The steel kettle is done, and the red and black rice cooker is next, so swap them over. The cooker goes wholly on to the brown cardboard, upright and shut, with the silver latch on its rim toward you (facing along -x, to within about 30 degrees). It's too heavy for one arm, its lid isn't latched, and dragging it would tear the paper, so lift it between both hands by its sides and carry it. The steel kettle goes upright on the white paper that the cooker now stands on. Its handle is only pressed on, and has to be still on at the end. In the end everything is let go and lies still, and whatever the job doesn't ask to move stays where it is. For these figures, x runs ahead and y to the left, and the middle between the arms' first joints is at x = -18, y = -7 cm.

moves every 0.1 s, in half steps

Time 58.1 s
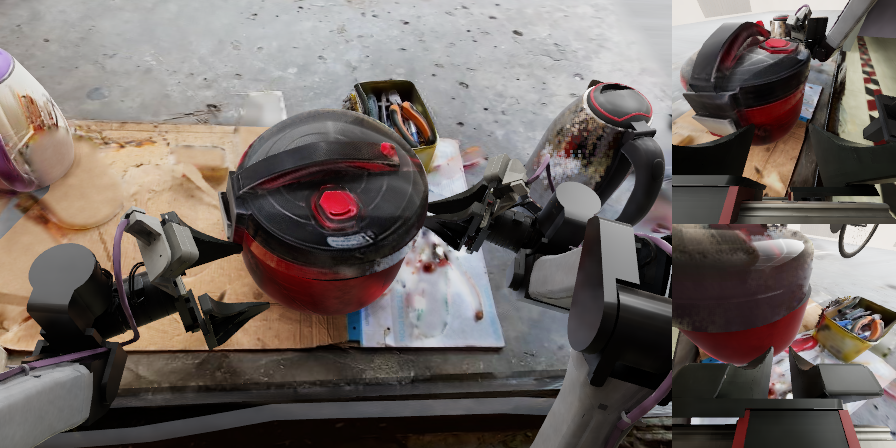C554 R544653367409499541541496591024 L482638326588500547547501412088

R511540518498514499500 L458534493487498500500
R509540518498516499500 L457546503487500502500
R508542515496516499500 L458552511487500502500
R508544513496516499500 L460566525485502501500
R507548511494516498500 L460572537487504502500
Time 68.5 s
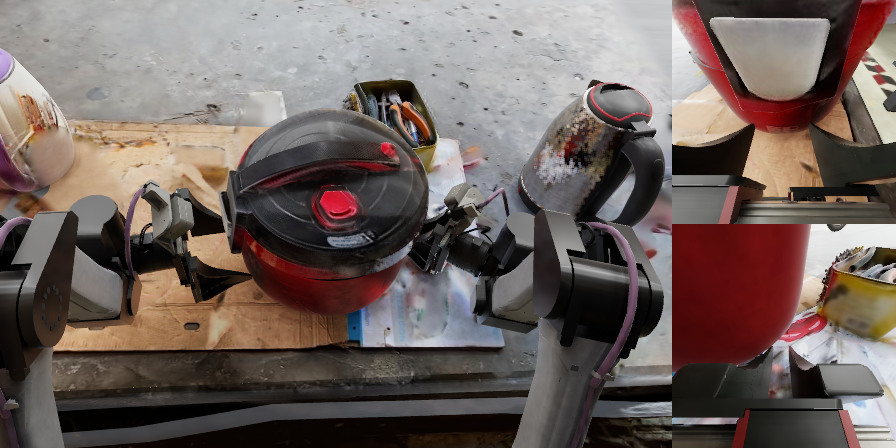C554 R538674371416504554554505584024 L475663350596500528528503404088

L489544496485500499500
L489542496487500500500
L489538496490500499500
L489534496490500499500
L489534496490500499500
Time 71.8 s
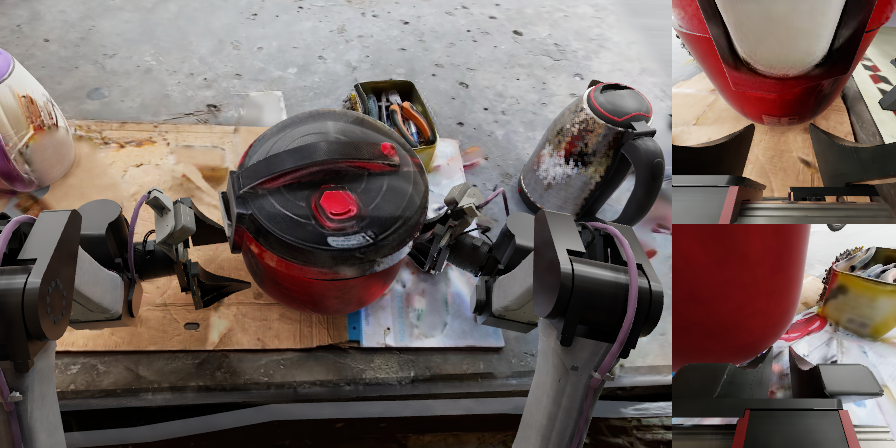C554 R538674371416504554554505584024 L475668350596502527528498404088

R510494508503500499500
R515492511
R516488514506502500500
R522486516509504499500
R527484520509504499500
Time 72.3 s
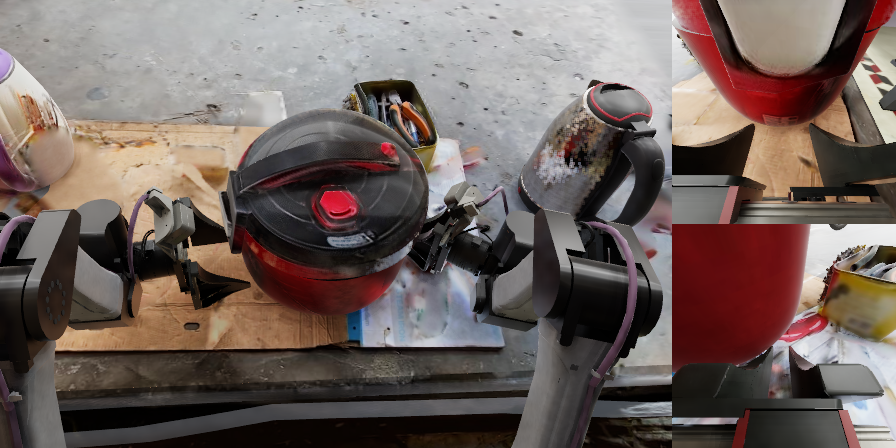C554 R538674371415504553553506585024 L475668350596502528528498404088

R529482522509506499500
R530482523509506499500
R533482521507506498500
R532484519507508498500
R532484519507508498500
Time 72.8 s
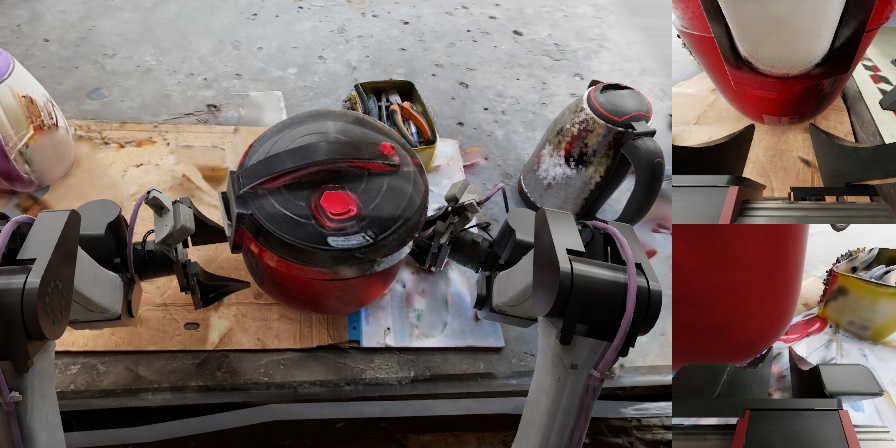C554 R538673372414504552552506585024 L475668350596502528528498404088

R532484519507508498500
R532484519507508498500
R530484518507508498500
R530484518508508496500
R532484519509508497500
R530484516509508497500
R531486514507510498500
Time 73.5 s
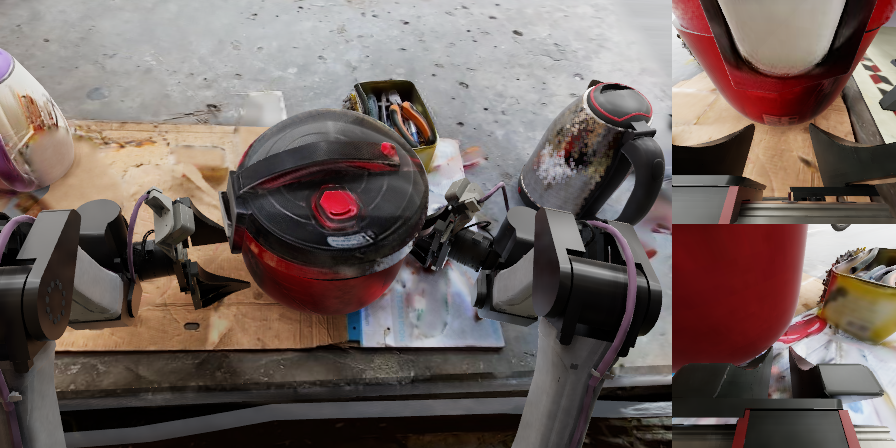C554 R538673372414504551551506586024 L475668350596502528528498404088

R531486514507510498500
R531486514507508498500
R531486514508508496500
R531486514509510497500
R531486514509510497500
R531486514507510498500
R531486514507510498500
R531486514508510496500
R525486513508510496500
R518486510508510496500
R514486509507510498500
R516486509507510498500
R516488509507510498500
R514488509507508498500
R514488509505508497500
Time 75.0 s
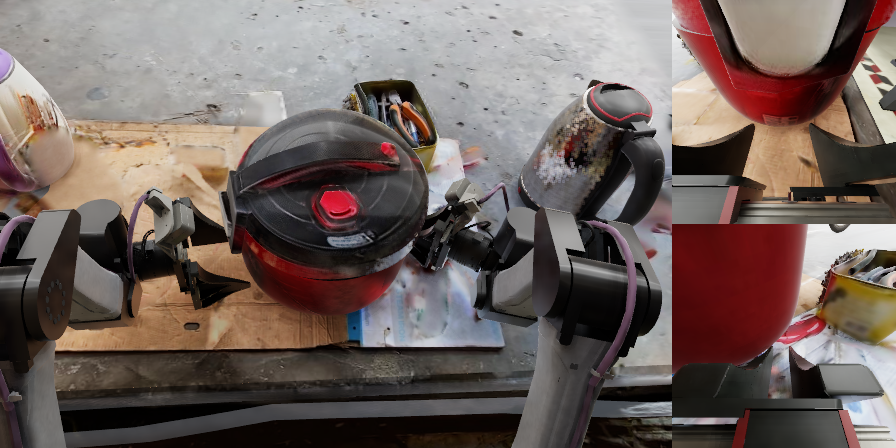C554 R538673372415504552552505585024 L475668350596502528528498404088

R515488507505508497500
R514488509505508497500
R514488509505508497500
R514488509507508498500
R514488509507508498500
R515488507505508497500
R515488507505508497500
R515488507505508497500
R514488509505508497500
R515488507505508497500
R514488509505508497500 L502502501
R515488507505508497500 L502506501
R515488507505508497500 L506512502
R515488507505508497500 L509518503
R515488507505508497500 L515524505
R515488507505508497500 L519530506
R515488507505508497500 L522524509
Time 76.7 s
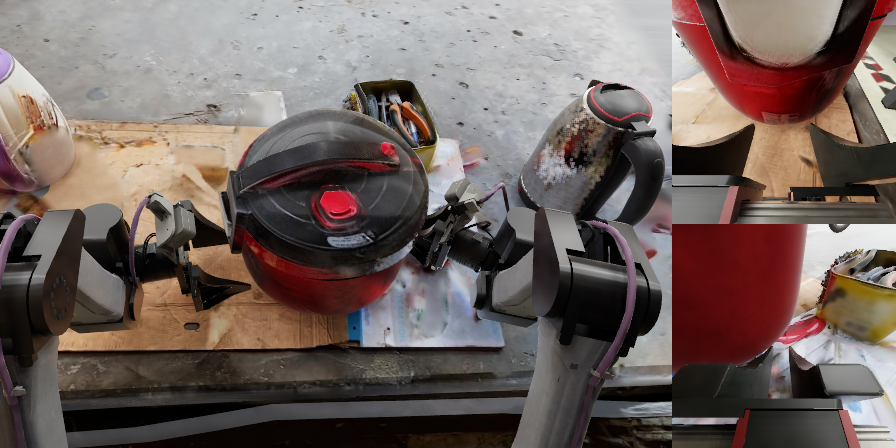C554 R538673373415504552552505585024 L475670350596502528528498404088

R513488506505506497500 L528516511
R513488506504504499500 L525510514
R511488504504504499500 L522508516
R511488504504504499500 L522508516
R513490504504504499500 L520508515
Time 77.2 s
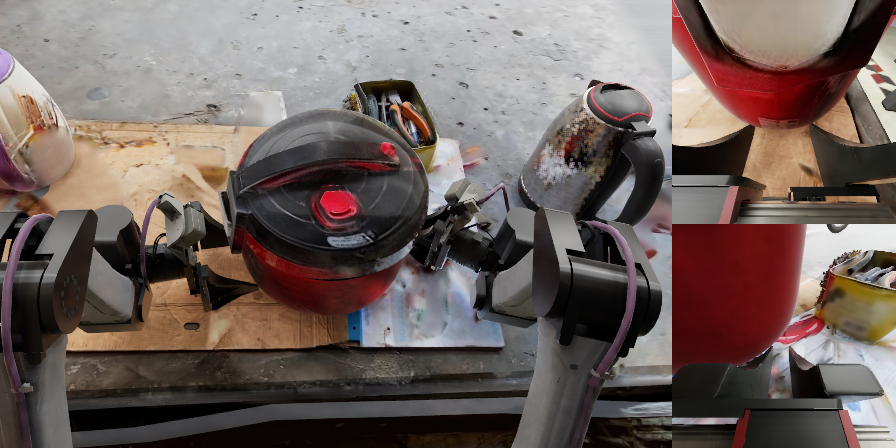C554 R538673373415504553553505585024 L478671350596502528528497404088

R513490504 L521508513
R511490504 L521508513
R511490504 L522506511
R511490504 L522506511
R511490504 L520506511
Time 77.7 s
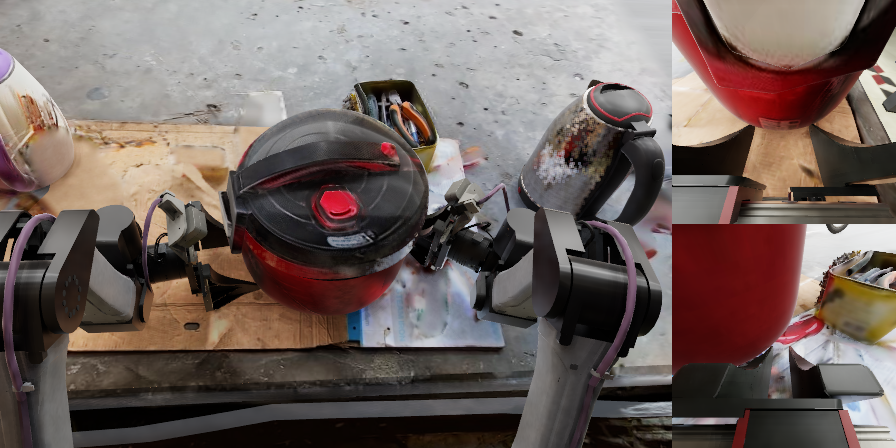C554 R538673373415504553553504584024 L478671350596502528528497404088

R511490504 L520506509
R511492504 L520506509
R511492504 L520506511
R509492503 L522506511
R509492503 L522506511
R509492503 L522506509
R509492503 L520506509
R506492502 L520506509
R505492504 L520506509
R503494503 L520506509
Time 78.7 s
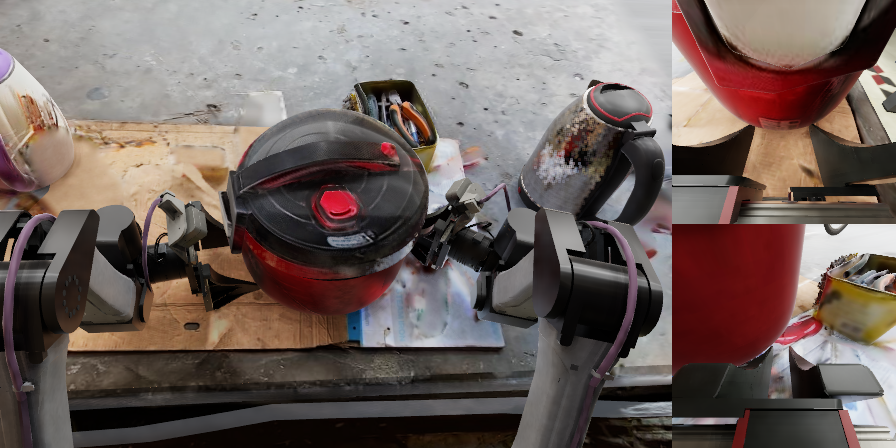C554 R539672373416503554554503584024 L478671350596502528528496404088

R504496501 L522506509
L520506509
L518504508
L518502508
L518502508
L518502508
L518502508
L518502508
L518502508
L518502508
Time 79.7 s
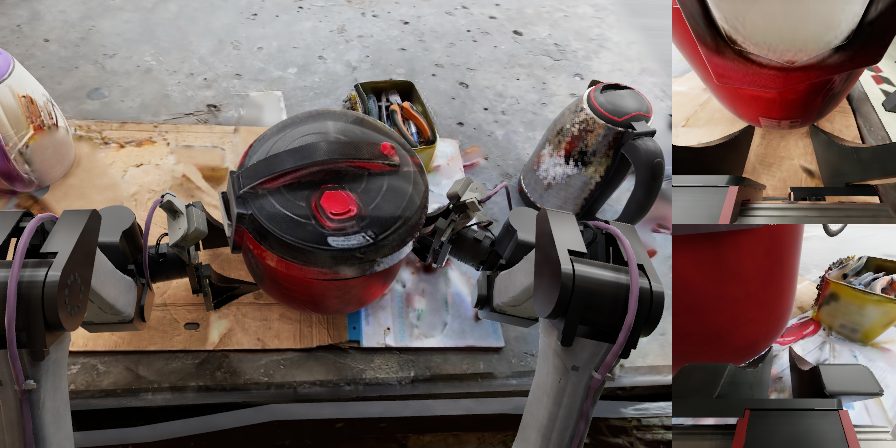C554 R539672373416503554554503584024 L478672351596502528528496404088

L518502508
L518502508
R490506499 L520500502504502501500
R478508495 L522496497504506499500
R472506491500494500500 L524494497506506500500
R467508485497490501500 L526492498506508500500
R460504481497486501500 L528486497508508501500
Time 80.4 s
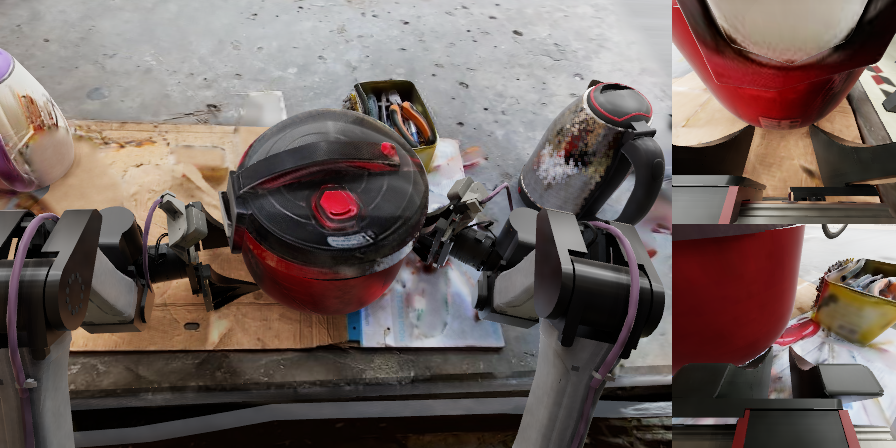C554 R539671373416503555555502584024 L478672351596501528528496404088

R453500476497482503500 L534482499510510501500
R444492471499476502500 L538474500512512502500
R437486467499472502500 L542466501516514501500
R435476468503470503500 L544456502521514501500
R431466467506466502500 L545446504525516502500
R432458469510466501500 L545436504529516501500
R432448471512466502500 L544426508533518502500
R431436473515466501500 L546418509535518501500
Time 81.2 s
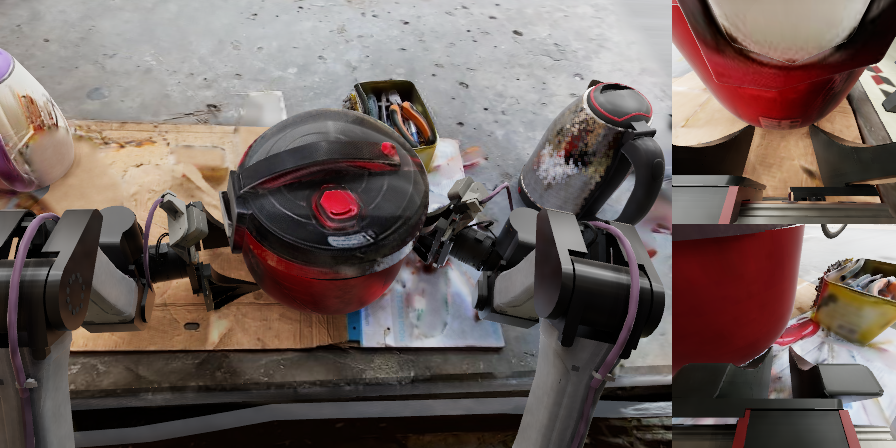C554 R539671374416503555555502584024 L478672351596502528528496404088

R431426473515464501500 L544406508537518502500
R431422473516464501500 L544402508535518501500
R428416470516462501500 L540396505537520502500
R427414467516462501500 L539390504537520502500
R427410467516462501500 L539386504537520502500
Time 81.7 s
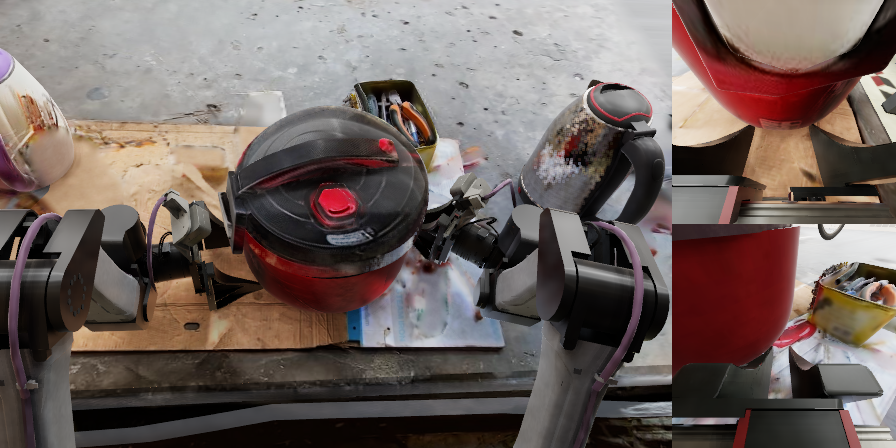C554 R540669374417502556556501583024 L479672351596502528528495404088

R427414465515462501500 L539380504539520502500
R425418465513462500500 L536374506542520501500
R423424464513462500500 L530372504542518501500
R423426466513460500500 L527372502542516501500
R418432467513460500500 L521372501542514501500
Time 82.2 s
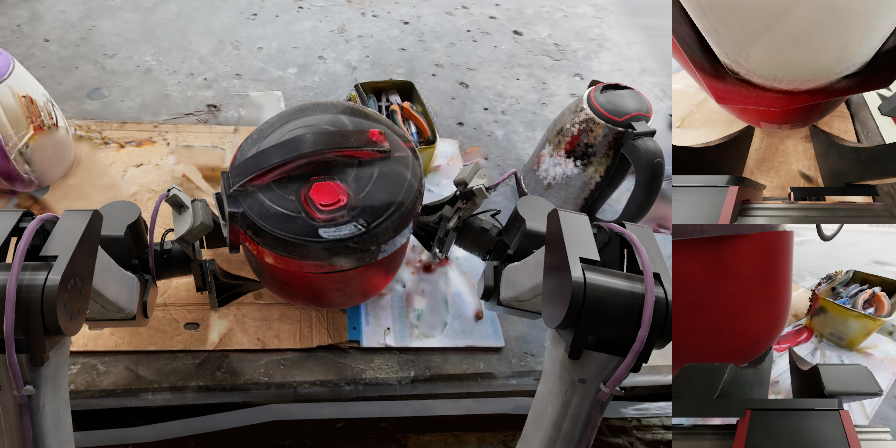C554 R540665375418503557557502582024 L480671351596503528529492405088

R416434468515458501500 L517376499542512501500
R409434468515454501500 L511386497539510502500
R403436470515452501500 L506394494537508502500
R395436474516450501500 L500398494539506502500
R392434477518448502500 L496400494539504504500
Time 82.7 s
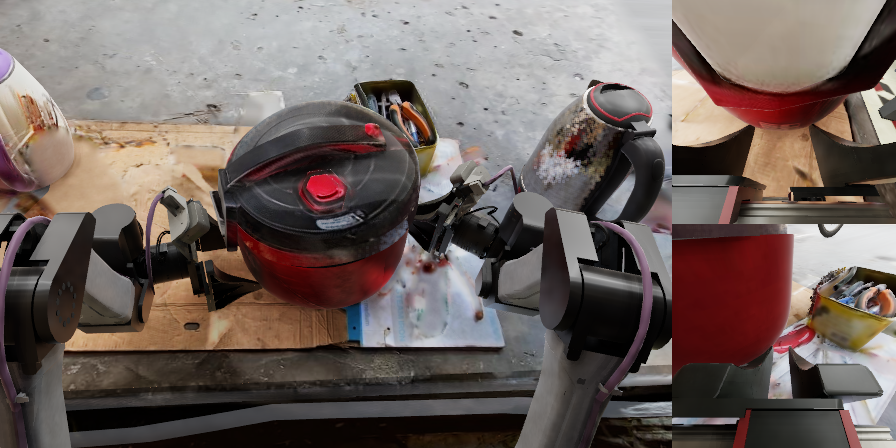C554 R538665376417504556556503583024 L478670350594505533533490406088

R390440476516448501500 L493398496539504504500
R391452474512448502500 L491400495539502504500
R387468467506446502500 L494408494537502504500
R377476464504444501500 L496418492530502504500
R376482461503444503500 L496422494532500504500
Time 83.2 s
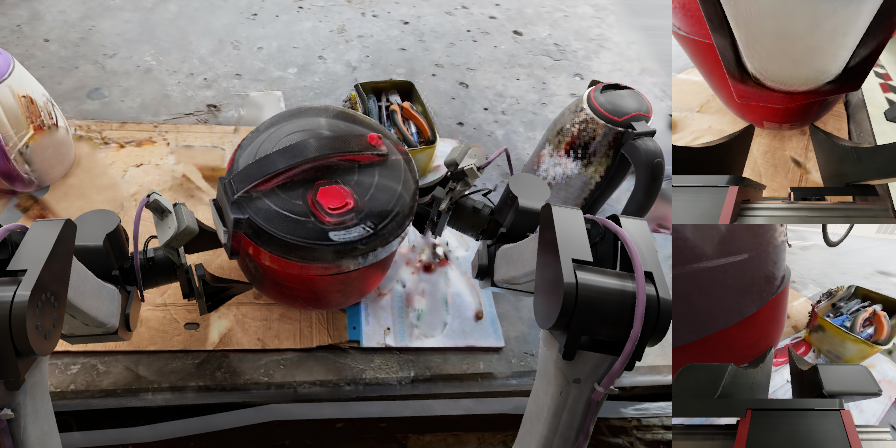C554 R536660380415502552552499585024 L475668348592506539539492408088

R370488459503442503500 L492428493530500506500
R369496457499442502500 L489432494530500506500
R368500452497442503500 L489434494530498506500
R367500450499440504500 L490442492528498505500
R364504447497440503500 L488446492525498506500
